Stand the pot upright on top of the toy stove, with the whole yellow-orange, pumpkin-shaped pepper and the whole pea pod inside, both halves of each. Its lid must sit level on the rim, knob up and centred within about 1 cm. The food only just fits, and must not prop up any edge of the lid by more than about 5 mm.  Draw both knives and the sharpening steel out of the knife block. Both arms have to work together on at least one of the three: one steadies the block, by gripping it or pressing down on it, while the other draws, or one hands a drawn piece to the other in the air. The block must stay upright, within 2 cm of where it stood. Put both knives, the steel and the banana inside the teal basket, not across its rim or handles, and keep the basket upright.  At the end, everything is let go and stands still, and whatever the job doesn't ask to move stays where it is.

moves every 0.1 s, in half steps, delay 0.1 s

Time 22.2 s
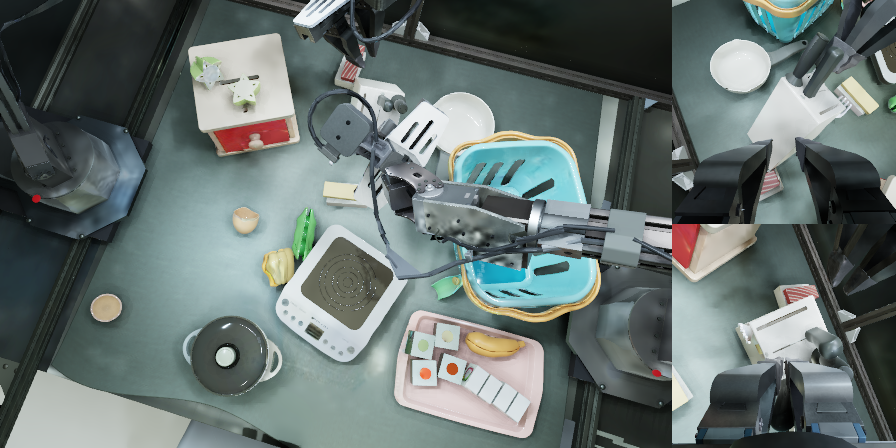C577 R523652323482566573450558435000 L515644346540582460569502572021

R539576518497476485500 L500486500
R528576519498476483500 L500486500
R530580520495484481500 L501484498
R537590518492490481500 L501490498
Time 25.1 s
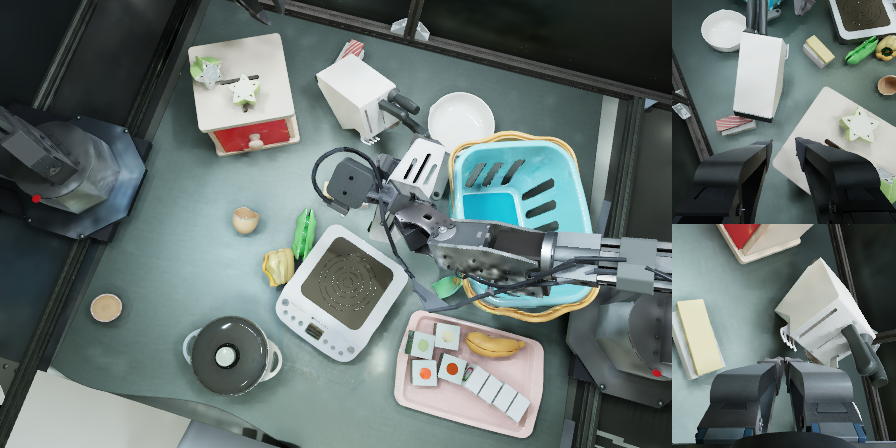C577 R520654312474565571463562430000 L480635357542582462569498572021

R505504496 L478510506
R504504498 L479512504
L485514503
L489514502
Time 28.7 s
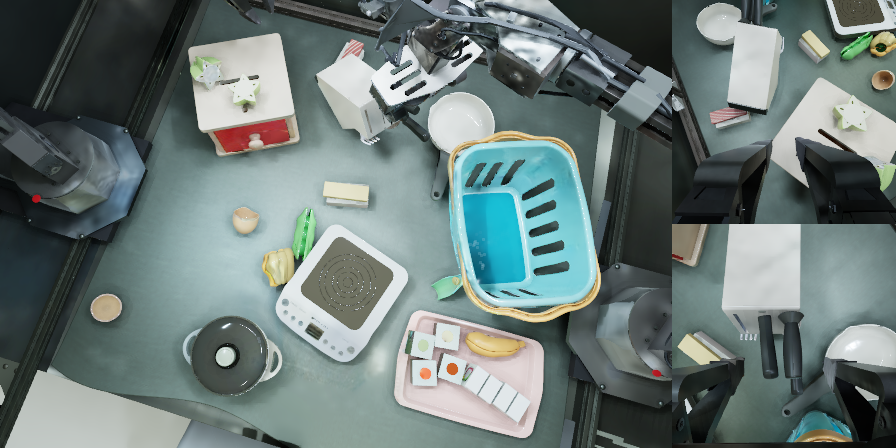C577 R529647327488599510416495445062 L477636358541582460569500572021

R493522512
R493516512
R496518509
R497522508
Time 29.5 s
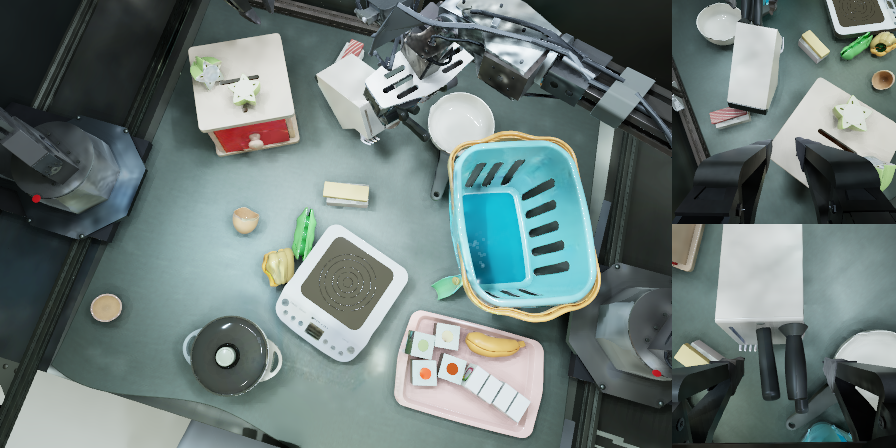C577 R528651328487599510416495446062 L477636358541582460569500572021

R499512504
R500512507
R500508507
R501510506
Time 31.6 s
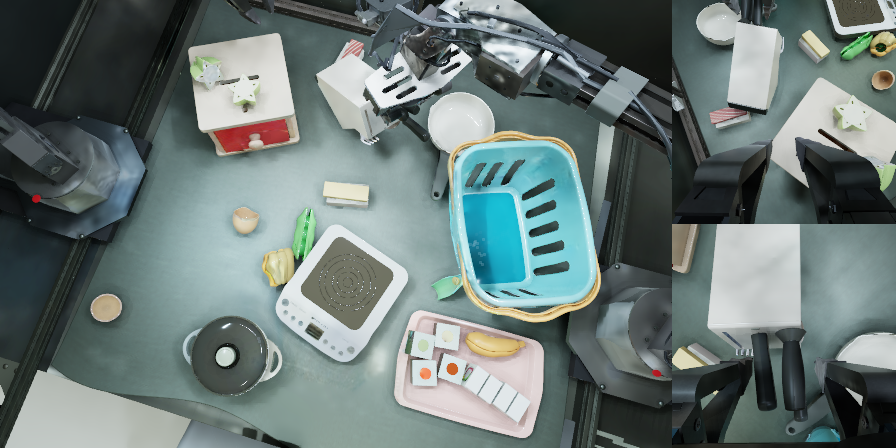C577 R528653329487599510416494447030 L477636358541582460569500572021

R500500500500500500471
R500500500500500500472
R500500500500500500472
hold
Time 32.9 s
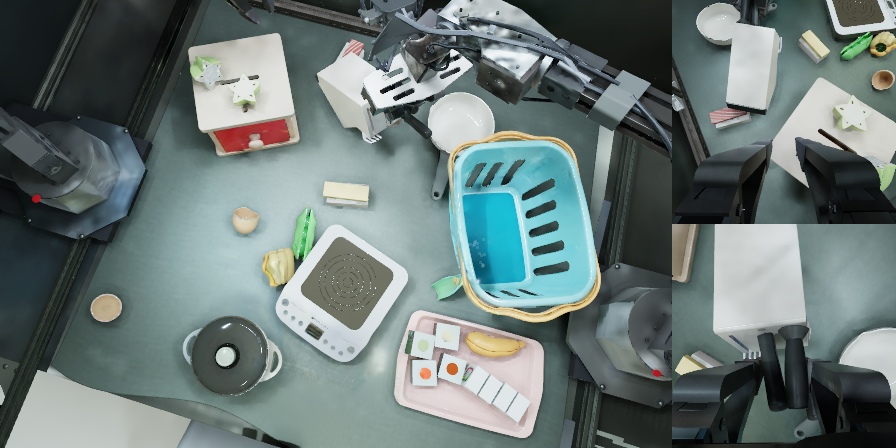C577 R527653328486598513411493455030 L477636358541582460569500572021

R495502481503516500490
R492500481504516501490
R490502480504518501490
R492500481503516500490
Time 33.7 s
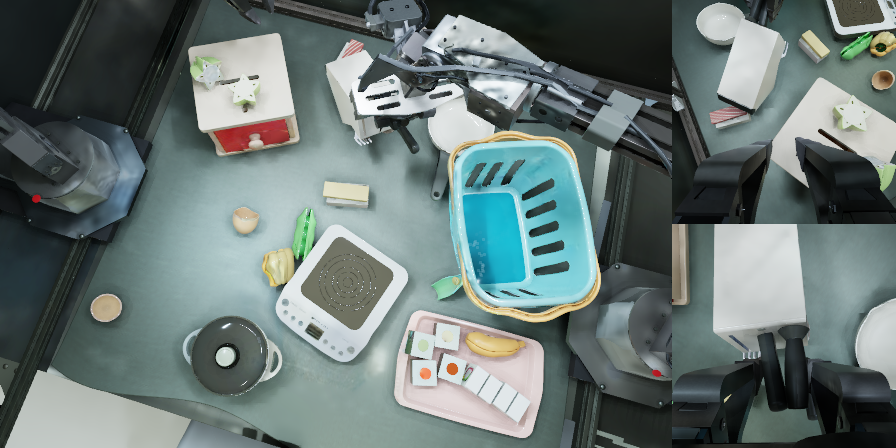C577 R524654325490598519403494478030 L477636358541582460569500572021

R483500482501518498490
R485500486500516500490
R483500487500516500490
R481500488500518500490
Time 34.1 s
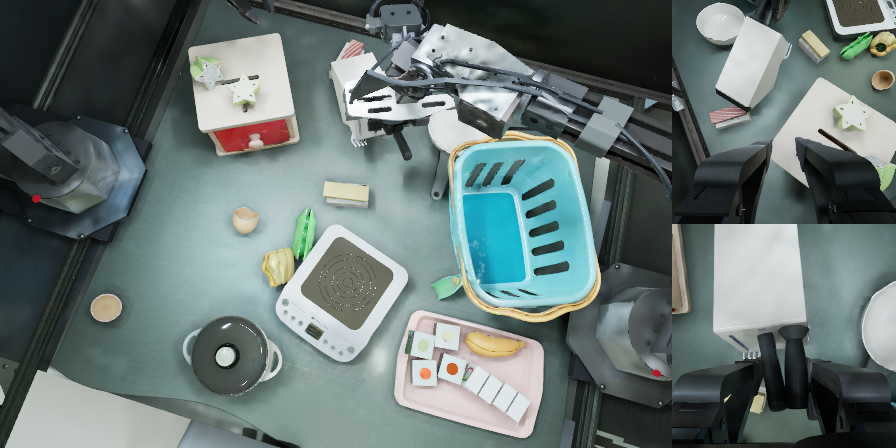C577 R522654323492598520401494490030 L477636358541582460569500572021

R483500489501516498490
R482498491503516500490
R480500490503518500490
R482500491501516498490
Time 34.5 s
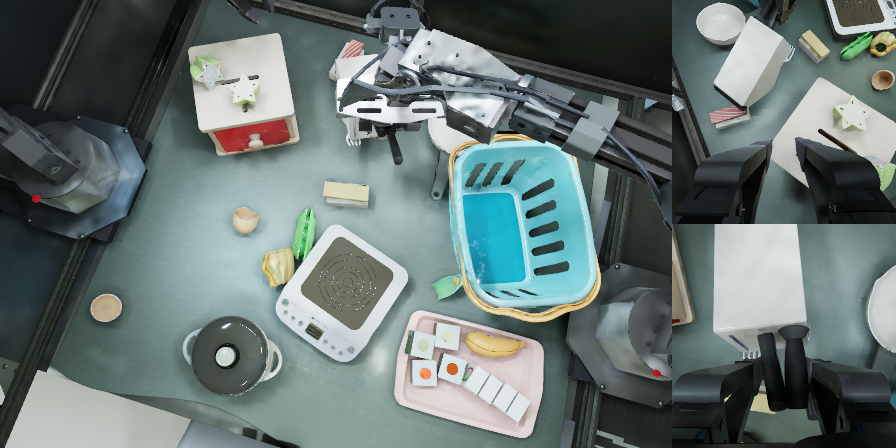C577 R520654322494598521400494500030 L477636358541582460569500572021

R483500492501518498490
R480500493500520500490
R483500492500518500490
R483500492501518498490
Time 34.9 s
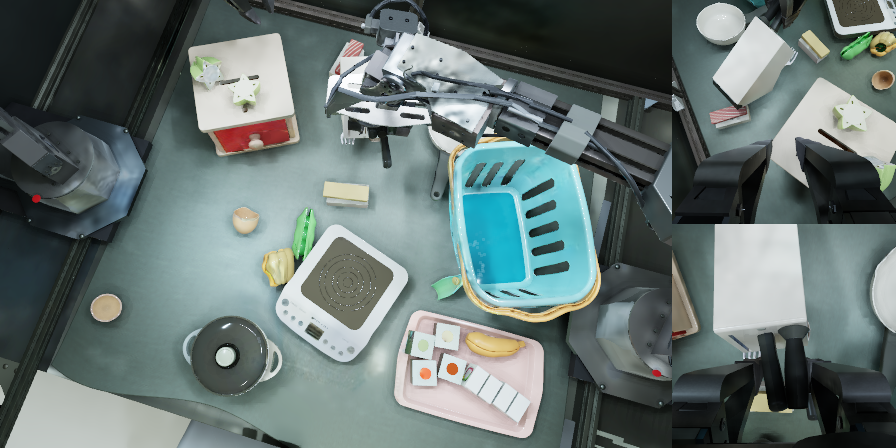C577 R517654321497598521401494513030 L477636358541582460569500572021

R482500494501518498490
R482500494501516498490
R484498495501518498490
R482500497500520500490
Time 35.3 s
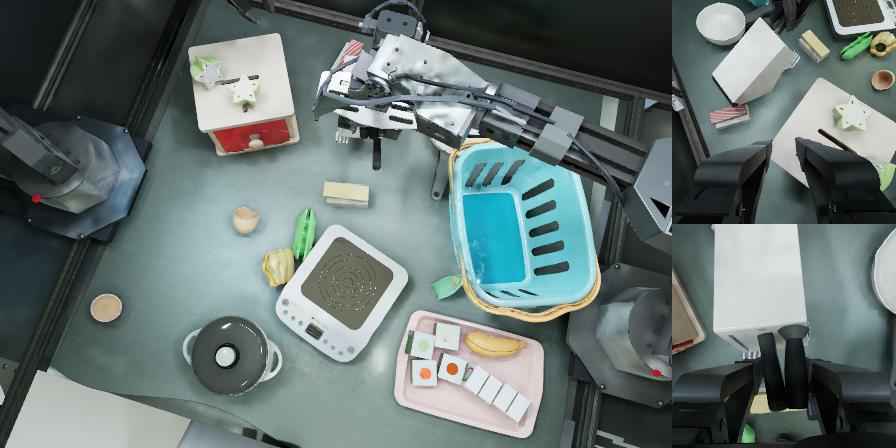C577 R514653321500598521404495526030 L477636358541582460569500572021

R484500498500518500490
R484500498501520498490
R484500498500522497490
R485498496501518498490
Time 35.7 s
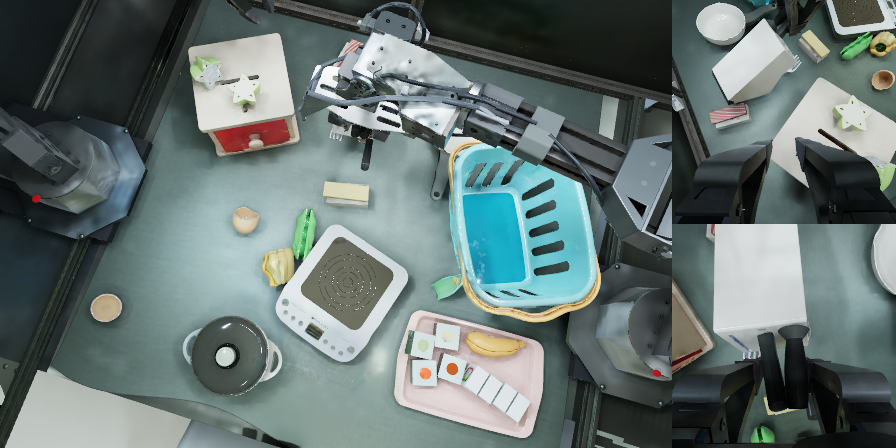C577 R512653321503598520407495537029 L477636358541582460569500572021

R485498496500520500490
R484498501500522500490
R486500499498520499490
R491500498498512499490
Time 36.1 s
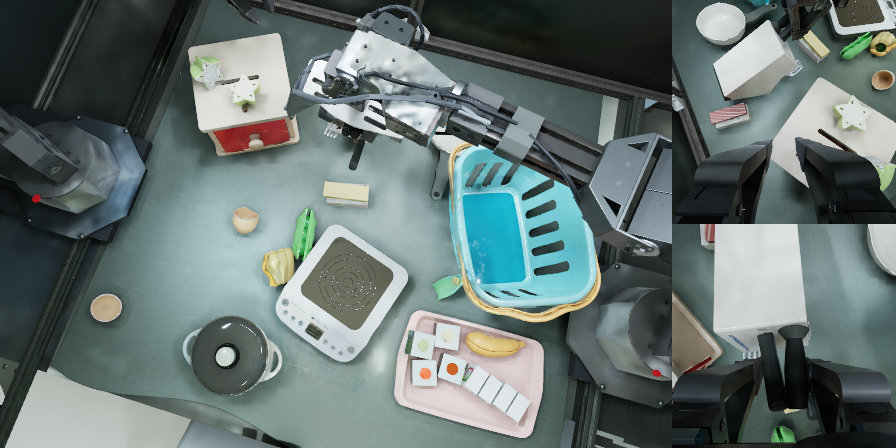C577 R509653321505598519413495549029 L477636358541582460569500572021

R497500498
hold
hold
hold
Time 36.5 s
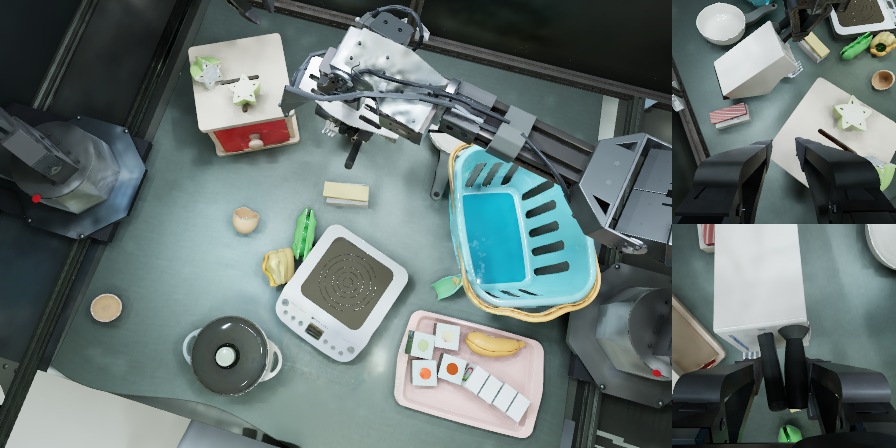C577 R509653321505598519413495550029 L477636358541582460569500572021

hold
R501500496
hold
hold
hold
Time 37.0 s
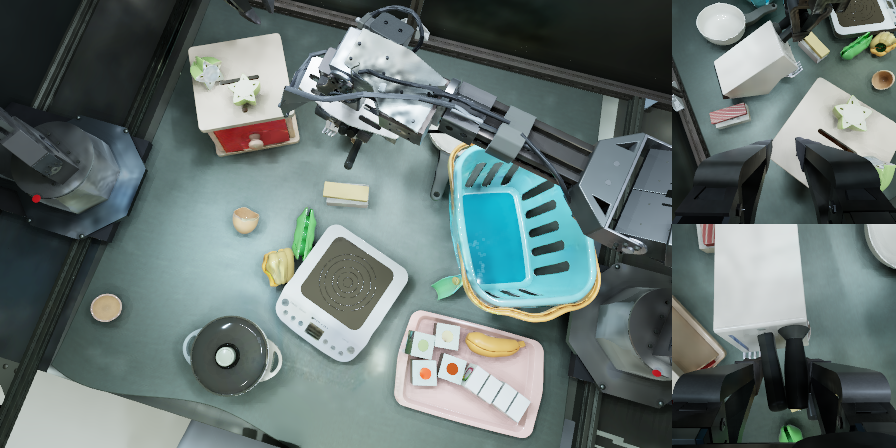C577 R509653321506598519414495550029 L477636358541582460569500572021

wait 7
R495498504499508502490
R494496508495516504490
R493496510495516504490
R496494515494518505490
R497494520492522507490
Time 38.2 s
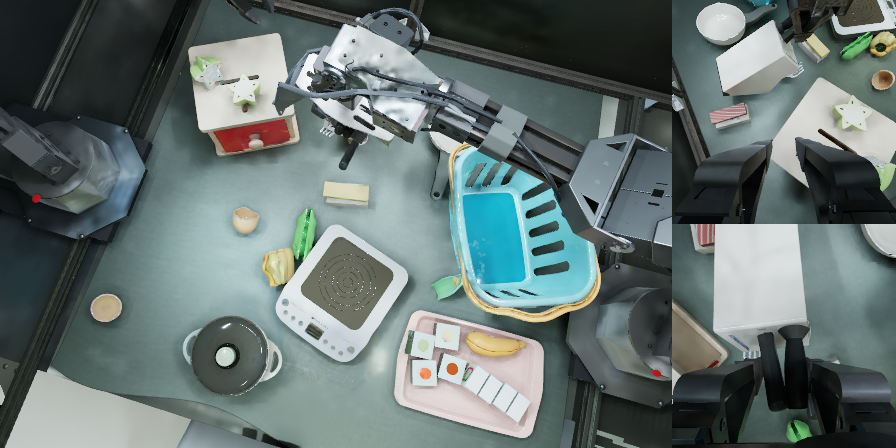C577 R507653321506599516418496558029 L477636358541582460569500572021

R500494520492518507490
R503494522491516508490
R505492524490518510490
R506494525491516508490
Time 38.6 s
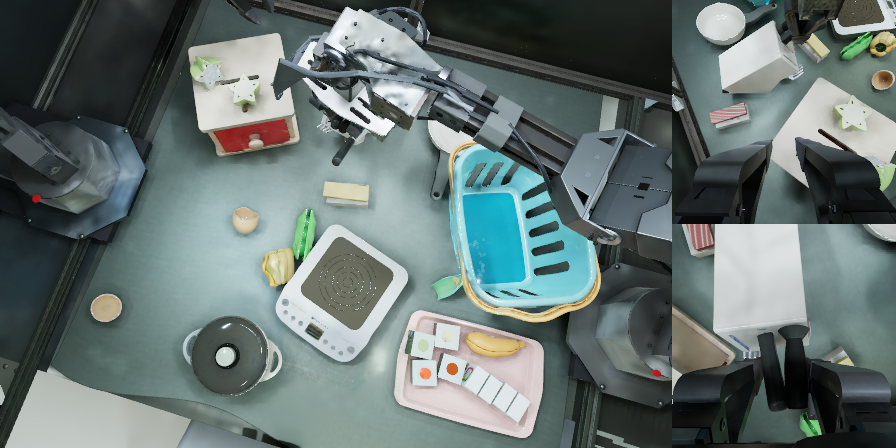C577 R506651322503599510425496566029 L477636358541582460569500572021

R509494524491514508490
R511492526490514510490
R512494524491512508490
R513494525491510508490
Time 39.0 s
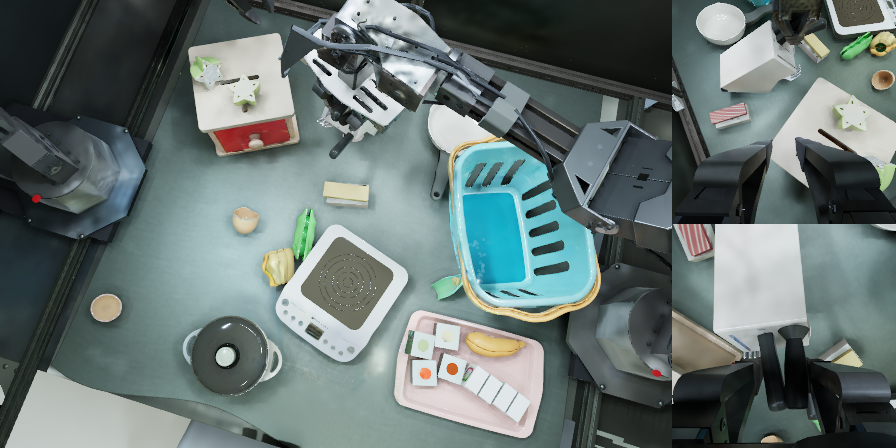C577 R506650324499600505429496570029 L477636358541582460569500572021

R515496527493510510490
R515498524492508507490
R518498526491508508490
R519496527490508510490
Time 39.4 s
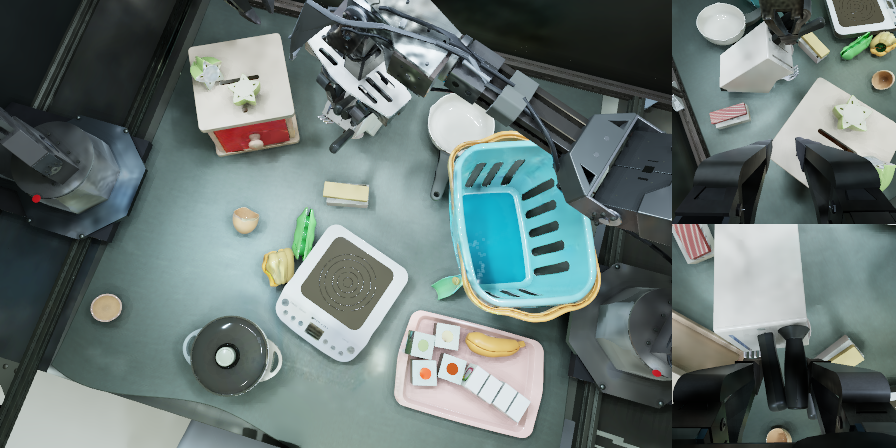C577 R507650325495600500431496573029 L477636358541582460569500572021

R521496526493506510490
R524500528493506510490
R524500528491506508490
R523500525492506507490
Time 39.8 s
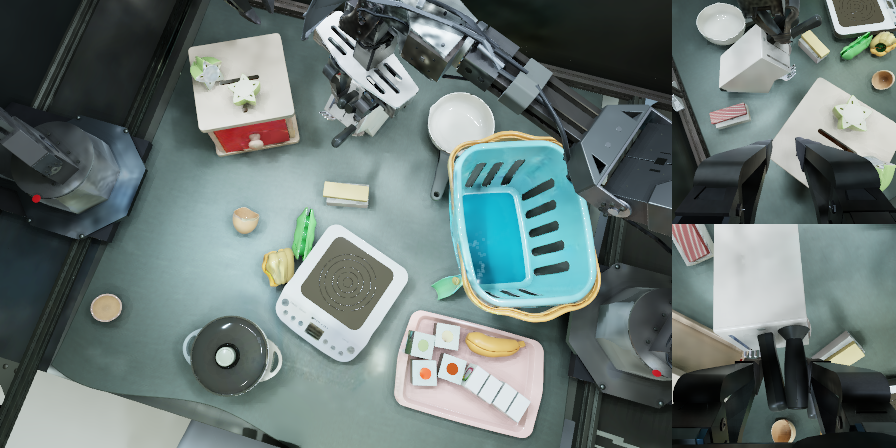C577 R508649327489599495434496575029 L477636358541582460569500572021

R523502525492504507490
R527500528491504508490
R525500524492504507490
R526504525492506507490
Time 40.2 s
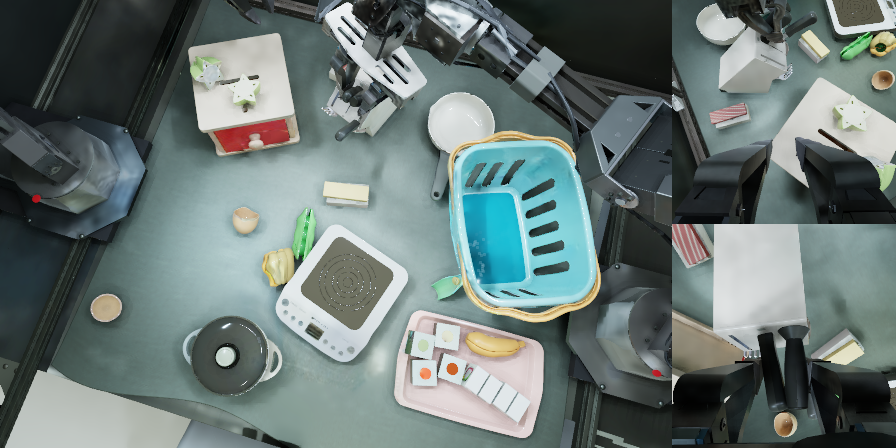C577 R509648328485598491434497575029 L477636358541582460569500572021

R528502526493506510490
R526504525492504507490
R526504525492504507490
R526504525492504507490
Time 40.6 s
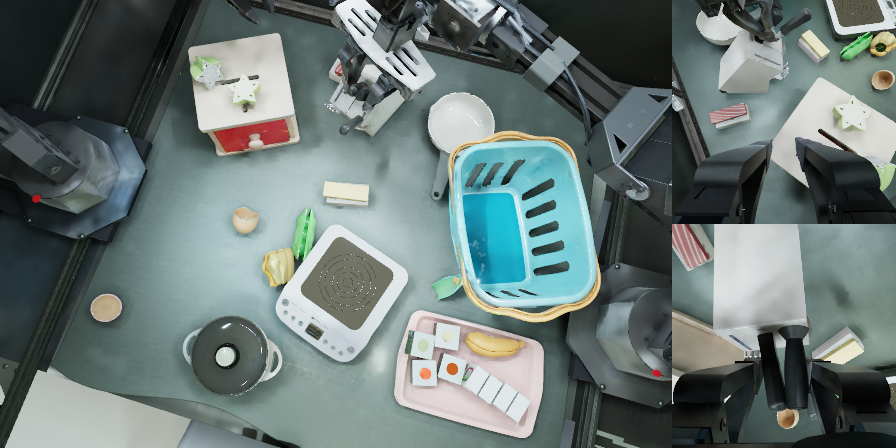C577 R511648330480597487435496576029 L477636358541582460569500572021

R526504525492504507490
R526508525492504507490
R526506525491504508490
R526510522492504507490
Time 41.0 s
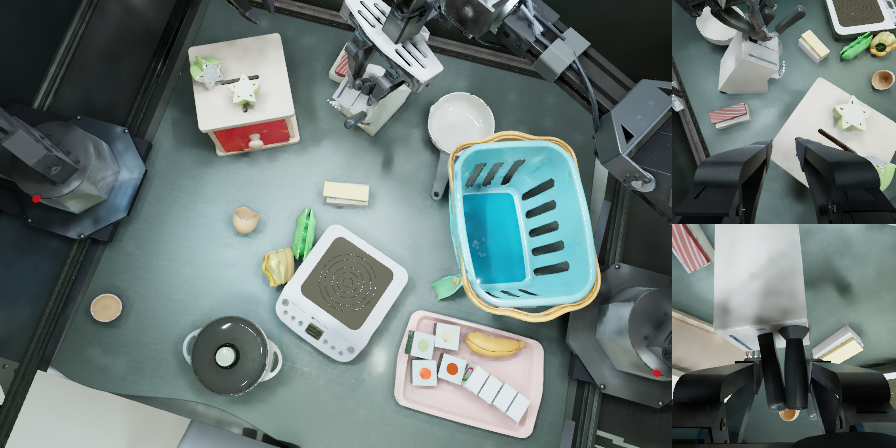C577 R512647331474595483436496576029 L477636358541582460569500572021

R521508519495502504490
R519510515
R517510513
R516508512
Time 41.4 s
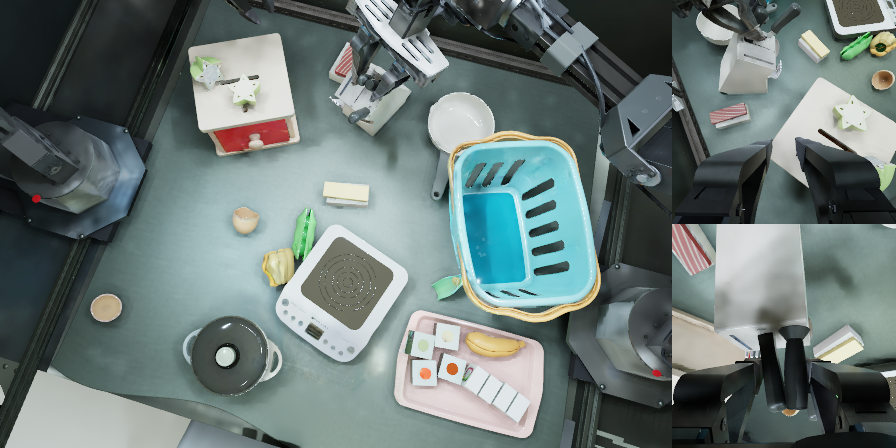C577 R513647332472594482436496576029 L477636358541582460569500572021

R516510512
R516510512
R514508511
R511508508
R511510508
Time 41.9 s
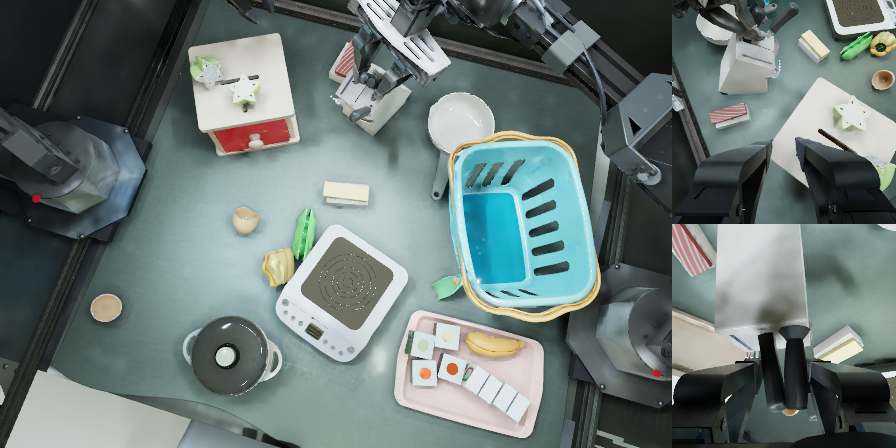C577 R513647333472594481436496576029 L477636358541582460569500572021

R512510507
R511510508500502497523
R511510508500502497523
R511510508500502497518
R502496504
R494494495
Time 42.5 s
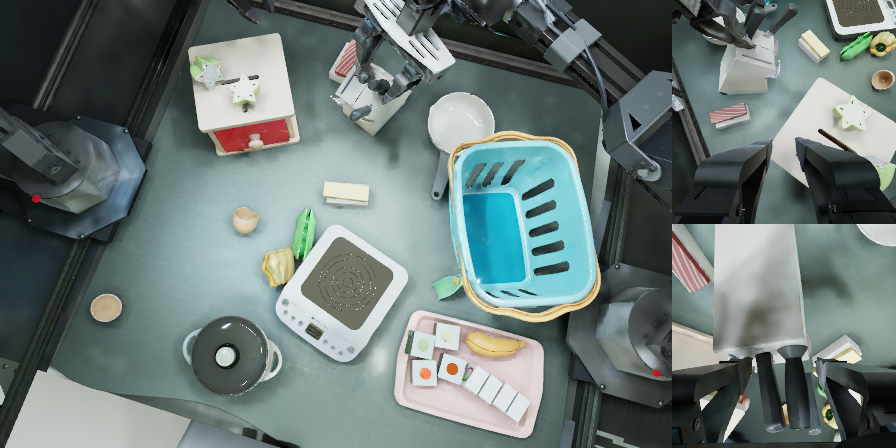C577 R516649334474595481437498578050 L477636358541582460569500572021

R494496495
R494496495
R502472501 L514498495
R511448506 L523498493
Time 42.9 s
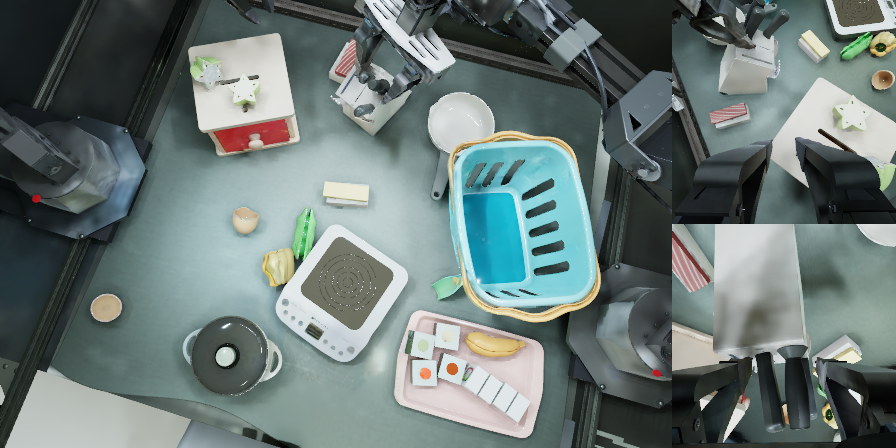C577 R516647334474595481436498577050 L477636358541582460569501573021

R531434506 L533494490500498500500
R550432503 L538492489
R542442507 L528492493
R550450500506500502500 L529492492
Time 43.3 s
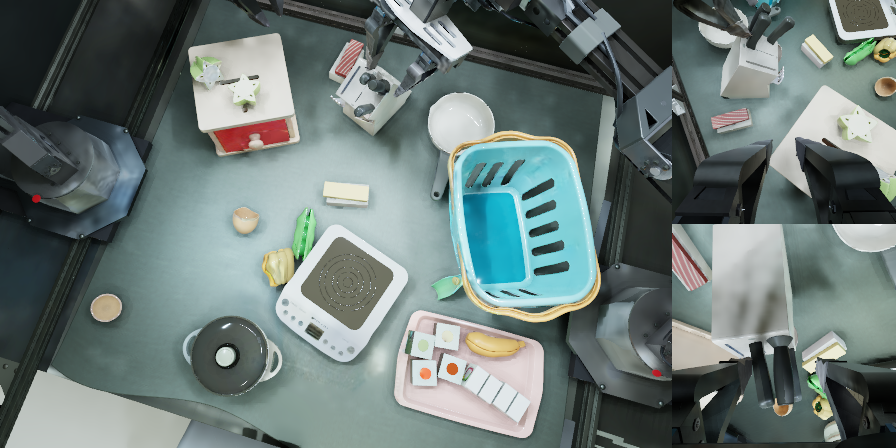C577 R523640334475595480436499577050 L482636356541582461568501573021

R558460489507494500500 L533490493501498498500
R557462485515482497500 L540490488
R548468489522474494500 L541488489
R538470484524470491500 L541490489501498498500
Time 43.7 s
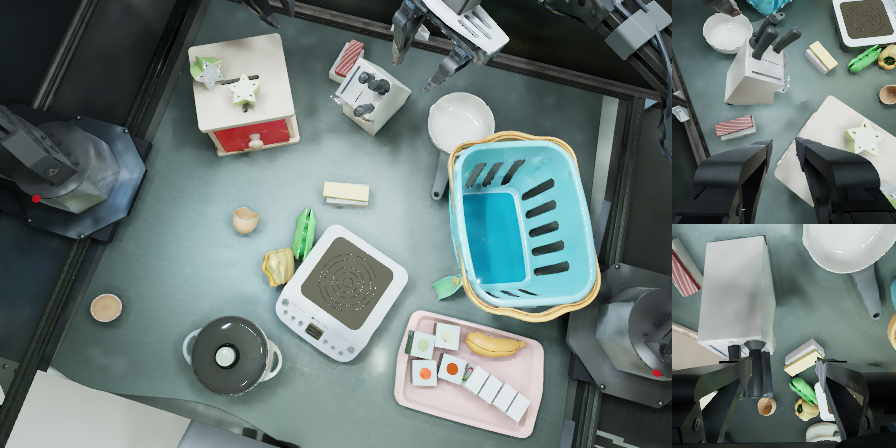C577 R532637332480597485427495568050 L487635355541582461567501574021

R533472480526468489500 L541490489
R521474469527466488500 L540488488
R514476463527464491500 L538488489
R507478458527464491500 L540490488502498497500
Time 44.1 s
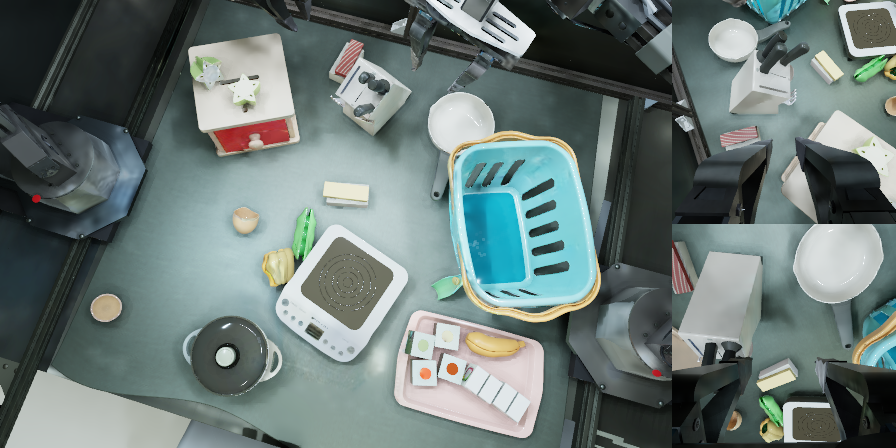C577 R537635329488599494415493553050 L492634353542582461567501575021

R502476458527464491500 L541490489
R496480459528464489500 L540490490
R492482458527464488500 L541490489501498498500
R486484462526464489500 L541492489
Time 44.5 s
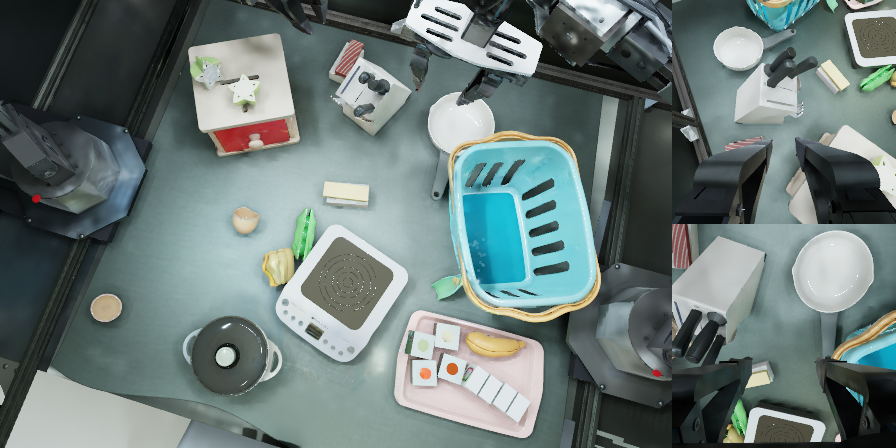C577 R538633322495600507405493532050 L497633352543582462565501576021

R484490462526464489500 L541490489
R477494467527464491500 L541492489502498497500
R475494471528464489500 L540494490
R468496476528464489500 L540496490
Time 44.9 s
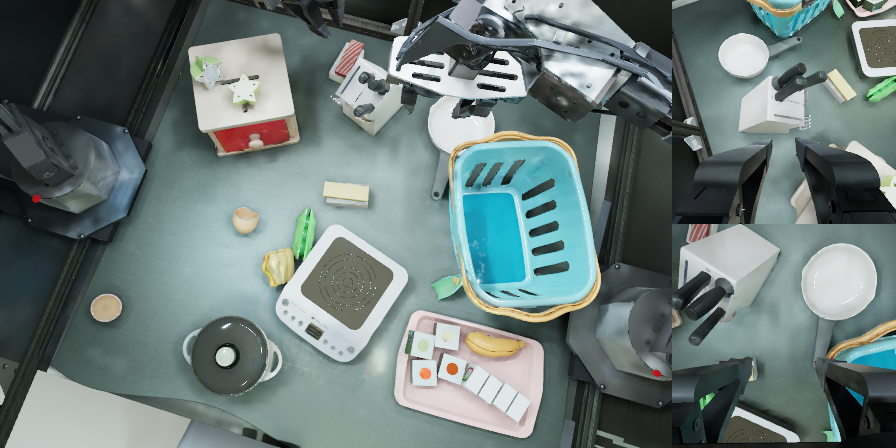C577 R534633316500597523400498506050 L504633350543582463564501577021

R466500479528464489500 L538496489502498497500
R464504485527464491500 L538502486
R464504488526462489500 L538504486502496497500
R465504496526464489500 L536508489
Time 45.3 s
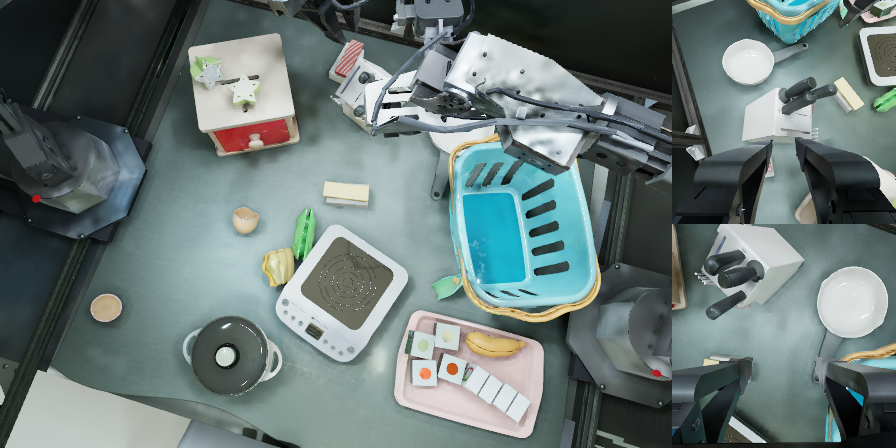C577 R529634314500594535401505487050 L509635348544582464563501578021

R467508497527464488500 L534510491502496497500
R467512500527464488500 L528514493
R467518500527464488500 L522518494
R470518503527464488500 L515524494
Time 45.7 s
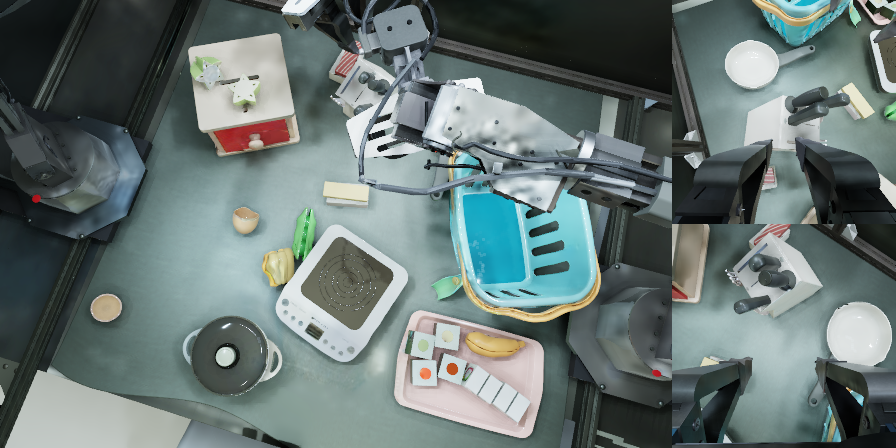C577 R524635315497587549407515467050 L513639348545582465561500579021

R472518504525462487500 L508528493
R475520506525462487500 L503520492
R474518508525464487500 L502510491
R477518507525464487500 L503502492
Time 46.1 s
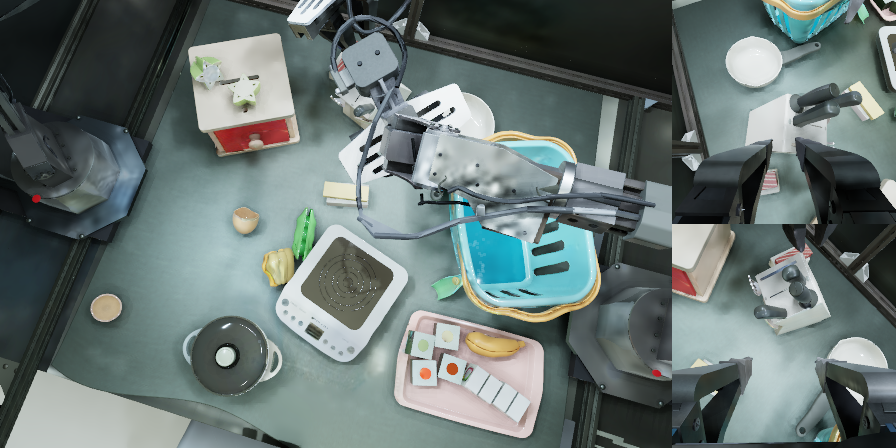C577 R521638316491580560417528451050 L513642348546582466561499580021

R480516510525464487500 L503502492
R481516508525462487500 L502500491
R481512508527462488500 L502500494
R484510508526462489500 L501500496
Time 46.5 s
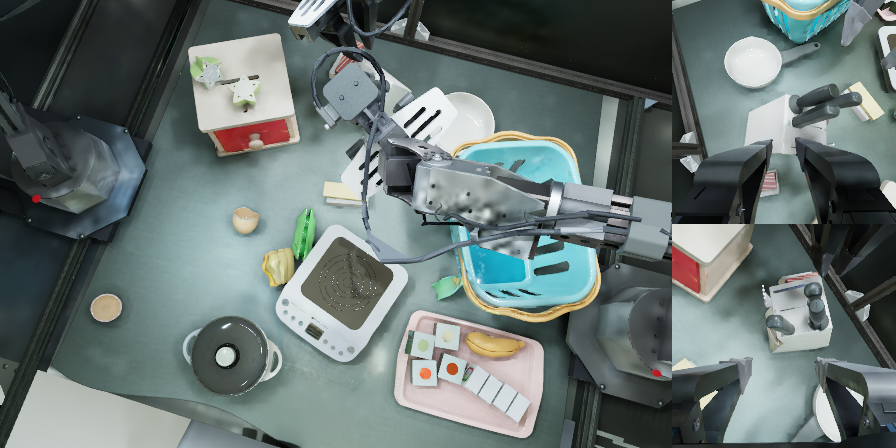C577 R518642319483571569435544438050 L514642347546582465561499579021

R485504506526464489500
R488496503518474496500
R489494502511484498500
R489494504508488499500
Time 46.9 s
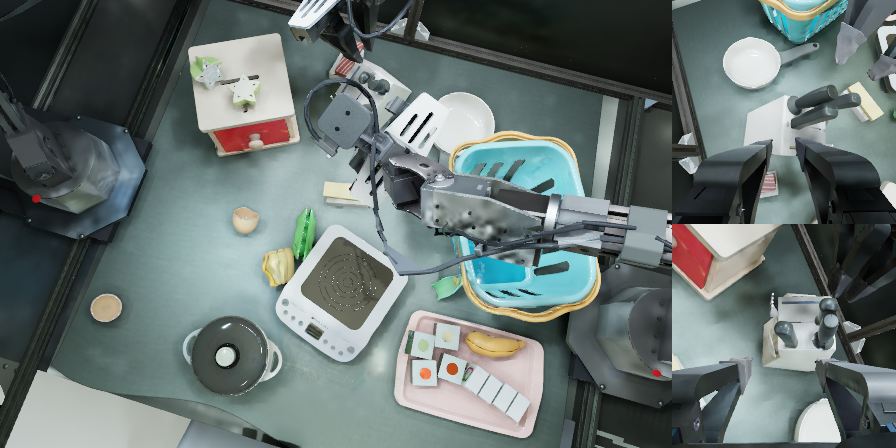C577 R517643321476566572446552434050 L514642347546582465561499579021

R488498506508488499500
R490500510508488499500
R494502508506492499500
R496502505
